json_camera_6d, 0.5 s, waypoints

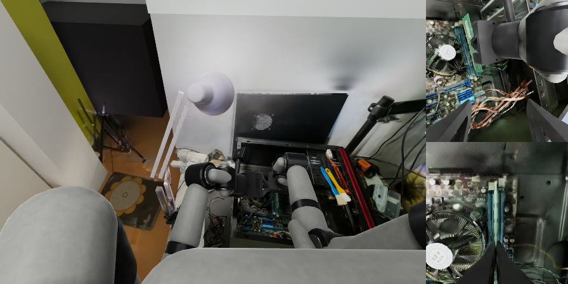R 251 184 822, 4 50 87, 99 9 -10, 1. L 146 144 660, 73 25 63, 68 -21 -70, 55. Base. Camera 803, 0 -69 -72
{"right": {"position": [0.251, 0.184, 0.822], "rotation": [0.130, -0.863, 0.487, 0.991, 0.095, -0.097], "gripper": 0.001}, "left": {"position": [0.146, 0.144, 0.660], "rotation": [0.040, -0.945, 0.324, 0.677, -0.213, -0.704], "gripper": 0.055}, "base": [0.000, 0.000, 0.000]}

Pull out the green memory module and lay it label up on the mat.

{"right": {"position": [0.242, 0.138, 0.766], "rotation": [0.133, -0.929, 0.347, 0.981, 0.174, 0.088], "gripper": 0.000}, "left": {"position": [0.146, 0.144, 0.660], "rotation": [0.043, -0.942, 0.334, 0.676, -0.219, -0.703], "gripper": 0.054}, "base": [0.000, 0.000, 0.000]}
